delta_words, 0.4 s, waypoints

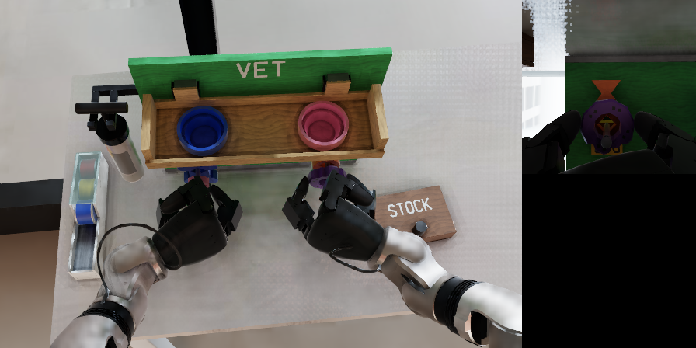R 91 695 323, -6 31 95, -100 -1 -6, 51, tips -14 52 130, -16 113 128, -47 42 59. L -88 713 316, -8 37 93, 100 3 8, 33, tips 7 64 125, 9 105 132, 45 42 55. Camera 776, 0 90 44, 100 0 0

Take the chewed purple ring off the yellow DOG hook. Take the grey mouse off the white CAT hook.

R up 9 near 1 tipaway 0 close 21i500500500m500500500 L right 3 up 6 near 23 tipaway 0 close 20t500500500i500500500
